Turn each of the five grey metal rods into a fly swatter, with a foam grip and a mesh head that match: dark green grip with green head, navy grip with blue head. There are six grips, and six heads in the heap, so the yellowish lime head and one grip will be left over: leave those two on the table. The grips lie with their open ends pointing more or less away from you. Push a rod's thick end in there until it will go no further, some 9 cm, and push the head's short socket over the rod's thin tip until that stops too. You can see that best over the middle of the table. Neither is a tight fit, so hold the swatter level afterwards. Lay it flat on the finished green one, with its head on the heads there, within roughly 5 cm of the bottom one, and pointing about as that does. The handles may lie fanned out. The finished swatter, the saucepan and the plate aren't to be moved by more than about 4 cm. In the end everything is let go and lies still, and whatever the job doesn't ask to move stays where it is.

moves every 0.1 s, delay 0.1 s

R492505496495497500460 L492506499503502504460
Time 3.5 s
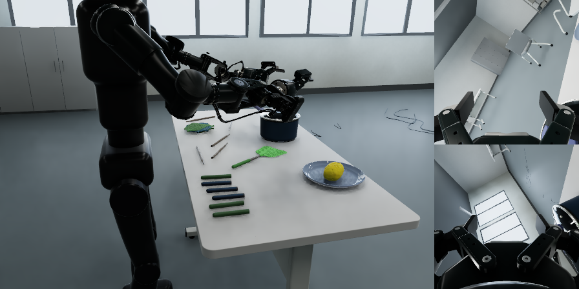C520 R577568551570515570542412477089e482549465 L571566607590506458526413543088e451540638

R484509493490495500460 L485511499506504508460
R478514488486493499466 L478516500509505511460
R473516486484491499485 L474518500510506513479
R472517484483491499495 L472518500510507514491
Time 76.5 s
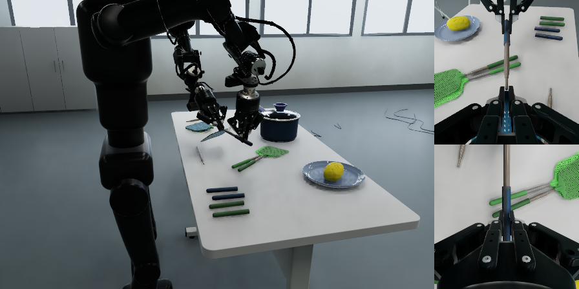C520 R527602533494596527412508453012e498493486 L507602560543558431588491547008e462512640

L501497498
L501496499
L501496498
L501497499
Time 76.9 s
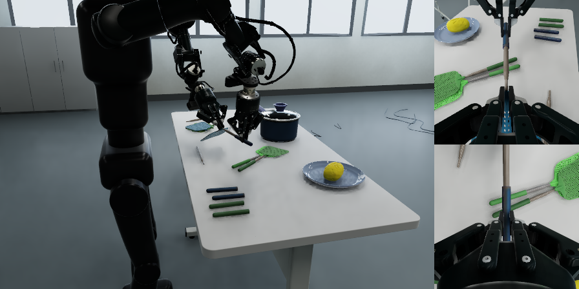C520 R527602533494596527412508453012e498493486 L507601559542559431588491547008e463510639

L501498498506500503492
L502498498512499506492
L503496495513500506492
L502497495513500506492
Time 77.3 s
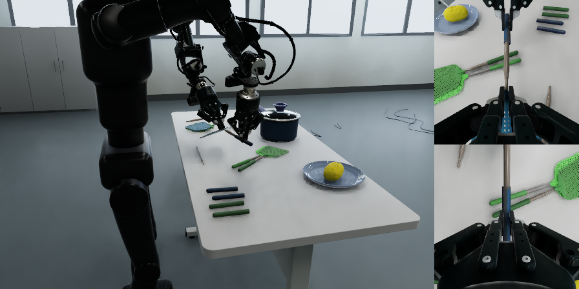C520 R527602533494596527412508453012e498493486 L508602559539569439588492547008e465507636

L502498495513500506492
L502499494513501507492e510489481
L504499495513500507492e510491479
L504499495512499506492
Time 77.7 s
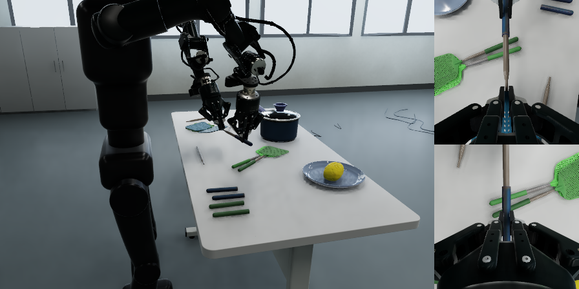C520 R527602533494596527412508453012e498493486 L508603558531584455588493547008e469501628

L504500495513500506492
L504500495513500506492
L505499493507500503492
L505499492
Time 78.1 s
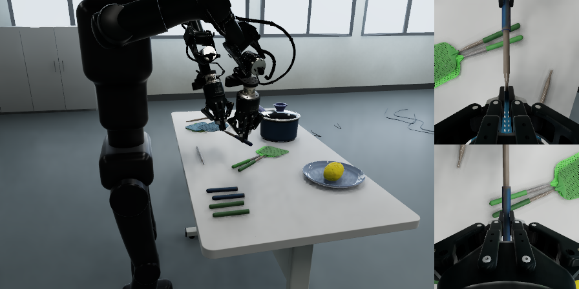C520 R527602533494596527412508453012e498493486 L509603557523593471588493546008e473497617

L504500494e502496488
L504500493e502495488
L505499493
L504499493
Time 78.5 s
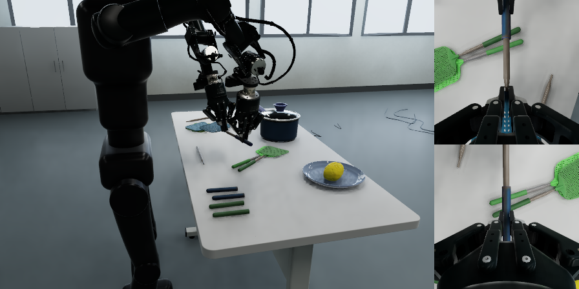C520 R527602533494596527412508453012e498493486 L510603554523593472588492546008e474497613

L504499493496501498492
L504499493493501496492
R499499502 L503499495494500497492
R499499503 L502498497
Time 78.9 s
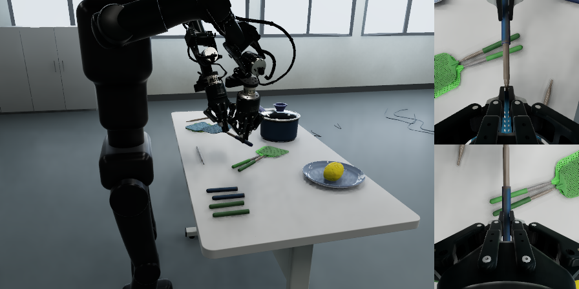C520 R527603532494596526412508453012e498493486 L511603553525591467589492546008e474498614

R499499503 L503498497
R498499503 L503498497
R498499503 L503498497
R498499503 L503498497
R499500503 L503498497
R499500503 L503498497
R498499503 L503498497499500499514
R498500503 L502498497499500499512
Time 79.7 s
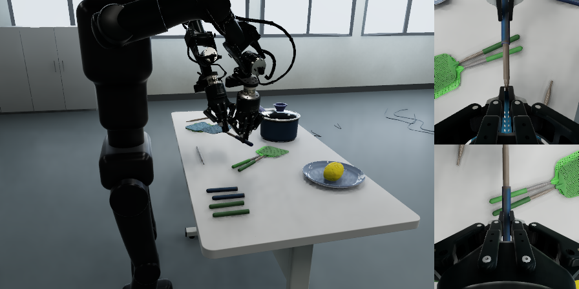C520 R527603532494596526412508453012e498493486 L511603553525591467589492546010e474498615

R499500503 L502499497499500500509
hold
hold
hold
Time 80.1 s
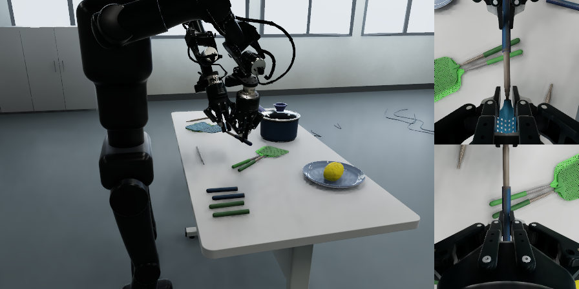C520 R527602533494596527412508452012e498493486 L512603552526590466588492546019e474497615

hold
L499489501
L499478501
L500476502501505499500
L497482504503510499500
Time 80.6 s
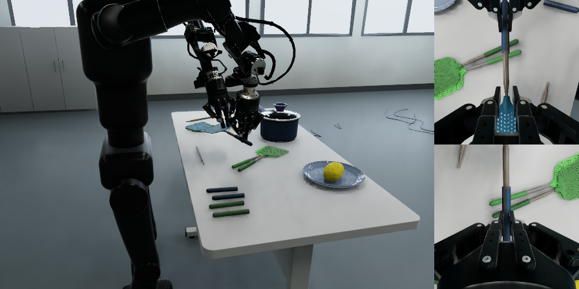C520 R527602533494596527412508453012e498493486 L511597552524591466590492543019e473494615

R499501501500505500490 L494491506504514498500
R498503503501510501490e499497504 L492498507505517498500
R495504505501514501490e499497503 L491500508505517499500
R496504504500516500490 L492499507505518499500
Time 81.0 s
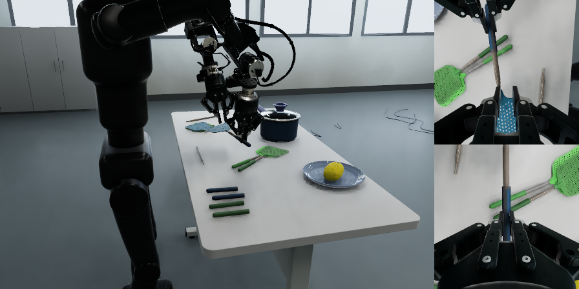C520 R527604533496596528407507463012e498493487 L507595554519592467597488523019e472489615

R494504506501517501490 L491500507506518499500e498489491
R495504505501518501490 L492500507506518499500
R494505505501518501490 L492500506505518499500
R495505505501518501490 L492500506505518498500
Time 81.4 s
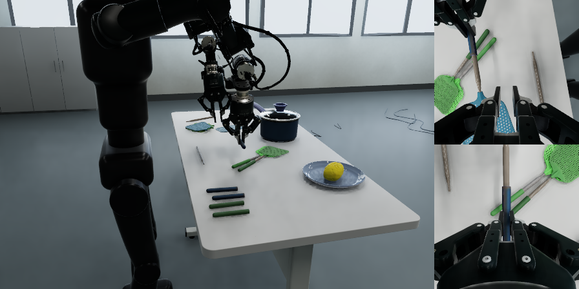C520 R526606535504596529401507492012e498493486 L502596558510595471599487491019e471485612

R495505505501518502490 L491500507505518498500
R494505505501518501490 L489500507506518499500
R494506505501517501490 L490501507506518500500e500498498
R494506505501517502490 L490501506505519499500e500500500
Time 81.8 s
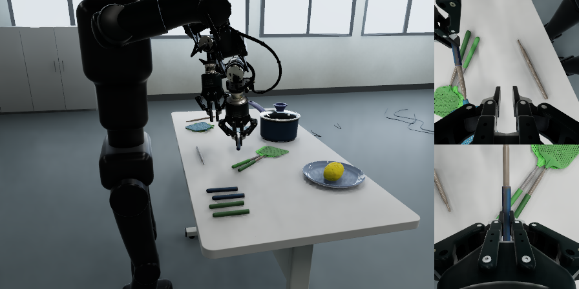C520 R525608535510595528401506516012e498495485 L498596561506597476593486467019e471483609

R495505505501518501490 L491501506504518499500
R494505505501518501490 L490500507505518500500
R492506505501517501490 L490500507506518499500
R493506506501517501490 L490501507506518499500
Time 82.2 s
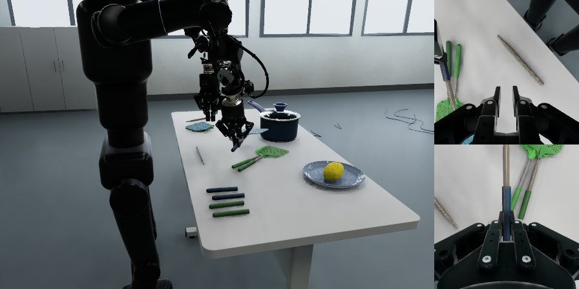C520 R523610536517595526410504543012e499498485 L494597564502598482581488442019e471481608

R493506507501517501490 L489501507506518499500
R494506507501517501490 L490500507506518499500
R493506506501517502490 L489500507506519500500
R493505506501517501490 L490501507505519499500e499497495
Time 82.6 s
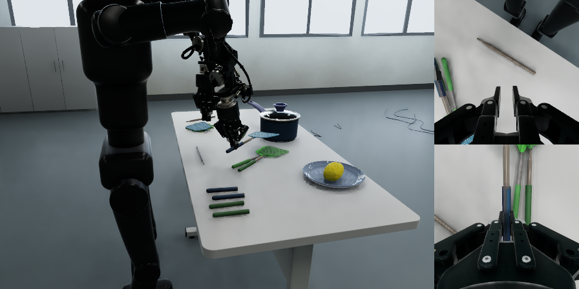C520 R520613537522595521426502568012e499502487 L489598568500600492559494420019e470479603

R495509506501515501490 L491501506505518499500e499498496
R495513507501512501490 L491501504504518500500
R500519505501508500490 L493502502504519499508
R501523505501503500490 L494503502503519499508
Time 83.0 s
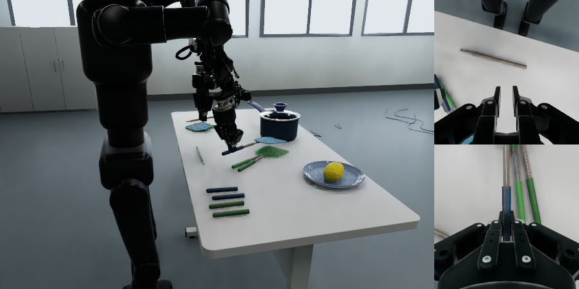C520 R519617538525595518439501579012e500507489 L486598570500600498538498407021e469478601

R502522503 L495504499502519499505
R502520503 L497505498502519499500
R503513503 L497505497502519499500
R501507502 L498505496501519499500e503506501
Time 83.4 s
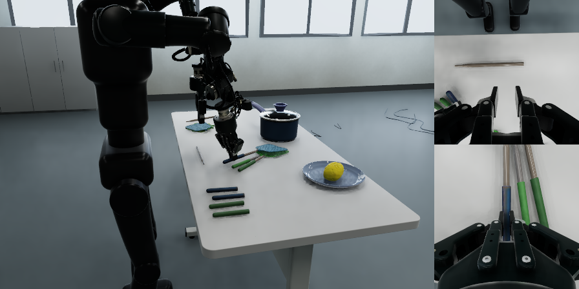C520 R520625539525595518441501581012e499514492 L485600570502600501510501401027e470478597

R502504502 L498505495501519499500e504508505
R503503502 L497506495500518500500
R502502502 L497506496500518500500
L497507496501518500500
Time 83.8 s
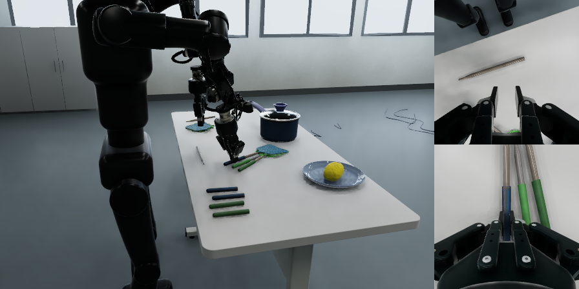C520 R521627540525595518441501581012e499515493 L485603569505600501478502402027e471481597

L497507496501519500500e504509504
L499506495500519499500e505511508
L499506495500518499500
L498506495500518500500
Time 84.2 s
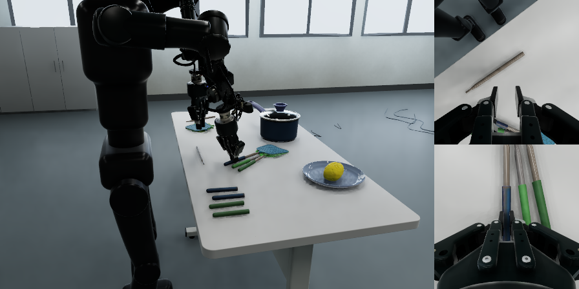C520 R521627540525595518441501580012e499516493 L485605567507600501451504413027e472484598

L497506496501518500500e504511507
L499506496501518499500e505513511
L498506495500518500500
L498506495500518500500
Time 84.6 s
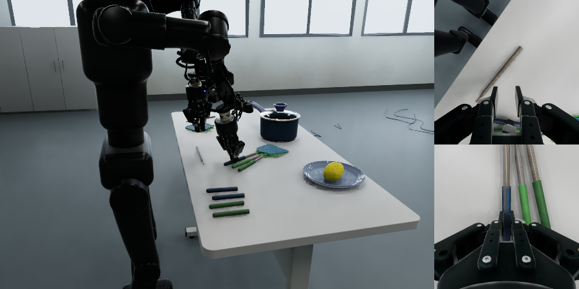C520 R521627540525595518441501580012e499516493 L484608566508600500428506430027e473488599

L499506496501518499500e504513508
L499506496501518499500e504516513
L498506495500517500500
L498506495500518500500
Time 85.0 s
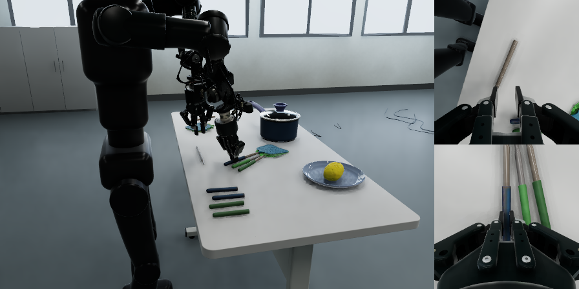C520 R521627540525595518441501580012e499516493 L484610564509600498412508453027e475492602

L499506496501519499500e503513508
L499506497501518499500e503516511
L499513494499512500500
L500517493500508501500
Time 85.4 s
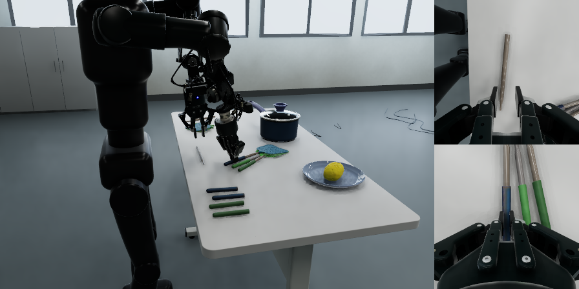C520 R521627540525595518441501580012e499516493 L485612563511599497404510476027e475496603

L499517494501506501500
L499510497500504500500e501521510
L499508498e501523516
L499509497
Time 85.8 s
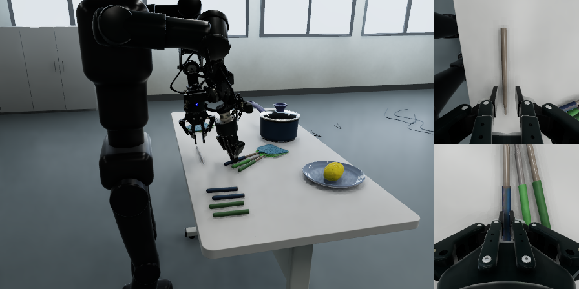C520 R521627540525595518441501580012e499516493 L485618560510599496402510484027e476503603

L501508497
L501507498
L500507498e499517506
L500508497e499519507
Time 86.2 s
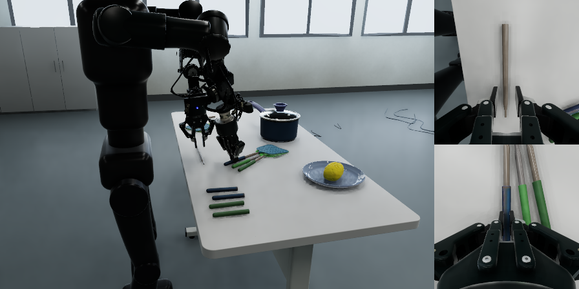C520 R521627540525595518441501580012e499516493 L485621559511599496402510485027e476508604

L499507498
L500504500
hold
hold
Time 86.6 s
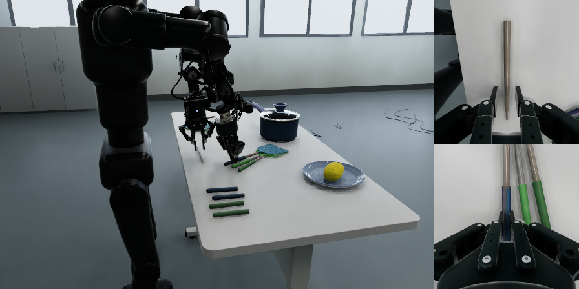C520 R521627540525595518441501580012e499516493 L485623559510599496402509483027e476512605

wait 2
R500500500500500500514
R500500500500500500509
R500500500500500500506
hold
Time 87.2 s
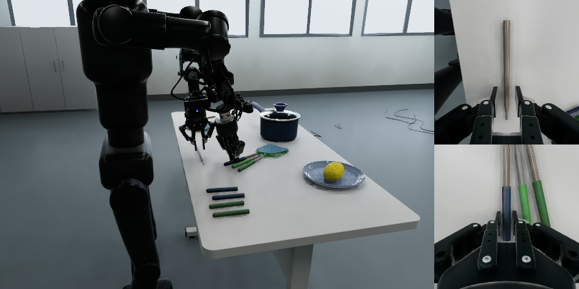C520 R521627540525595518441501580020e499515493 L485623559510599496402509483027e476512605

hold
hold
R500487500
R500473500
R501466492500502500514 L500506500
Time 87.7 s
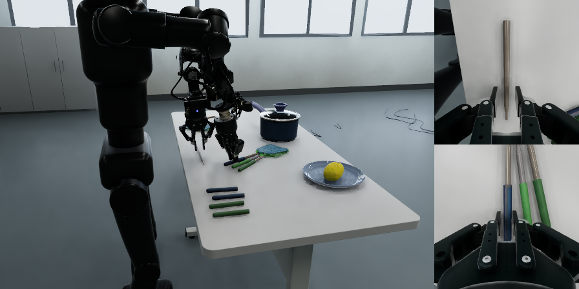C520 R520624540524595518440500580020e499513492 L485623559510599496402509483027e476512605

R500467483500504499514 L500513500
R500476485500504499509 L498512499e498516502
R498486479500506499500 L498508499e498514504
R495493469500508500500e498480488 L499506499
